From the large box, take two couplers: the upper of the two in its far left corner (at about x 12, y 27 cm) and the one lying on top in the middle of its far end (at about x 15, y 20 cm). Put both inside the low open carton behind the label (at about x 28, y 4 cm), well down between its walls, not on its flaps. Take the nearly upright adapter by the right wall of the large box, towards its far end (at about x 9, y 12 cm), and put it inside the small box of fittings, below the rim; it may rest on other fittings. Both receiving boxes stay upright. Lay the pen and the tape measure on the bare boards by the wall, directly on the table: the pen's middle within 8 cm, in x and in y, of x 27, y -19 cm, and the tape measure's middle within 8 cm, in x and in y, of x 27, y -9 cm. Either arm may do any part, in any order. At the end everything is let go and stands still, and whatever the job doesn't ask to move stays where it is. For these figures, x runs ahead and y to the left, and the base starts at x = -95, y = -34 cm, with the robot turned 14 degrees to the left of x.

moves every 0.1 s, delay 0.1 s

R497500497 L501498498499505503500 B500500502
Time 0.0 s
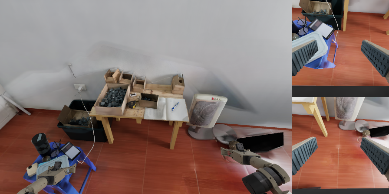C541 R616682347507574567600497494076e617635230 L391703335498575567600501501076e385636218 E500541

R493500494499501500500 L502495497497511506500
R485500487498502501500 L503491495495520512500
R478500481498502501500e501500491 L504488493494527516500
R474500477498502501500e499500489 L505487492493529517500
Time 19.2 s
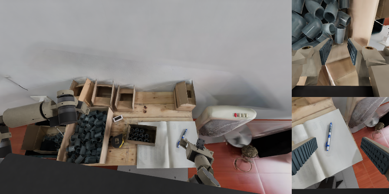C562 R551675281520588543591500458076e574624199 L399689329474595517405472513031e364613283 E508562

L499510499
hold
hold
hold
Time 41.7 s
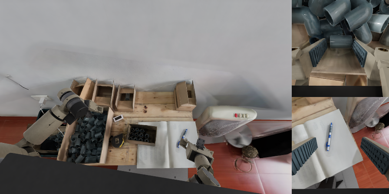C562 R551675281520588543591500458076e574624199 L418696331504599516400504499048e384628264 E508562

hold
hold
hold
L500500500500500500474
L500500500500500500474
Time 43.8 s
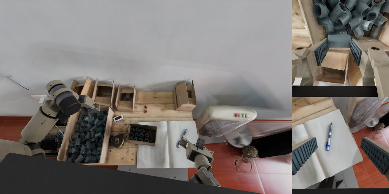C562 R551675281520588543591500458076e574624199 L427676327504598517400504501040e391627268 E508562

L557496498502503498490
L558499503502503499490
L558500508502503498490e530490515
L548501524501503498490e523484526
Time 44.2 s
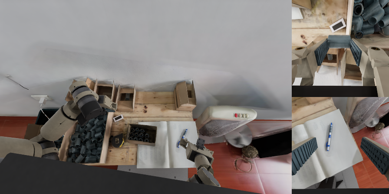C562 R551675281520588543591500458076e574624199 L452675328508598520400507505040e405624273 E508562

L537504539
L524504545
L514504544
L508502532
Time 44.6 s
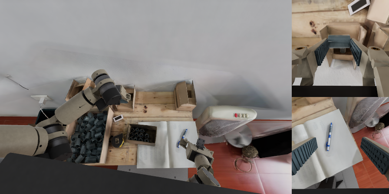C562 R551675281520588543591500458076e574624199 L464678346508598520400507506040e412616284 E508562

L504501519e499486517
L502501509e496493510
L499499503
hold
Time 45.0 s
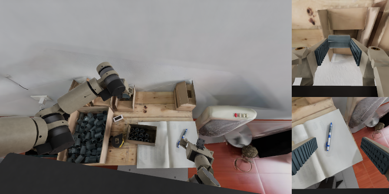C562 R551675281520588543591500458076e574624199 L465678351508598520400507506040e414611290 E508562

hold
hold
L500508504501500500490
L500516507
L499521506
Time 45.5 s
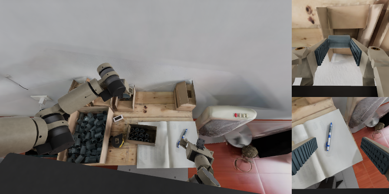C562 R551675281520588543591500458076e574624199 L465681352508597521400507506040e414611290 E508562

L499523506
L499521503
L500518500
L500512498
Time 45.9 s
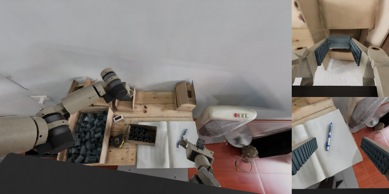C562 R551675281520588543591500458076e574624199 L464691354508597521400507506040e414611290 E508562

L500508498e495499503
L500508498e495499504
L499507499
L500507498
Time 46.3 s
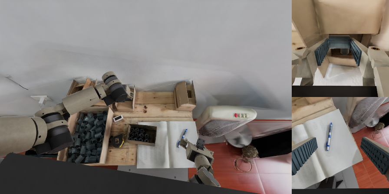C562 R551675281520588543591500458076e574624199 L464694353508598521400507506040e413611290 E508562

L501506498
L501503499501500500514
L500501500501500500506
hold
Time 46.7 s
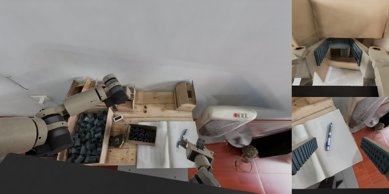C562 R551675281520588543591500458076e574624199 L465696352508597521400507506048e413612290 E508562

hold
hold
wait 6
L500490500
L500481501
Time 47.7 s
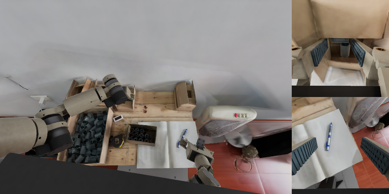C562 R551675281520588543591500458076e574624199 L465694352508597521400507506046e413612290 E508562

L501472500
L501465497
L501467493
L500471490e495499504
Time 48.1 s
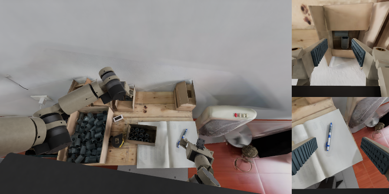C562 R551675281520588543591500458076e574624199 L465681351508597521400507506046e412612290 E508562

L497481485498490500500e498502499
L493489481496481499500
L489493469495474498500
L485496460494468498500
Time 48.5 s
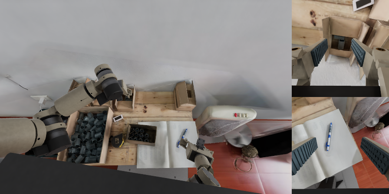C562 R551675281520588543591500458076e574624199 L461674341504598518403507478046e412615286 E508562

L484498460494468498500
L482499462494469498500
L484501472495474497500e495511484
L485501480496478497500e491508490
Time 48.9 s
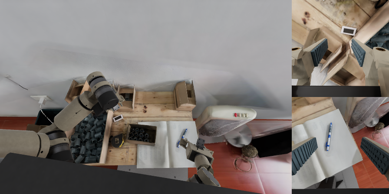C562 R551675281520588543591500458076e574624199 L453673326501599510424507436046e413621275 E508562

L479502482495473496494
L475504481494467495494
L472505482494466495492
L471505483494466495495e490510480
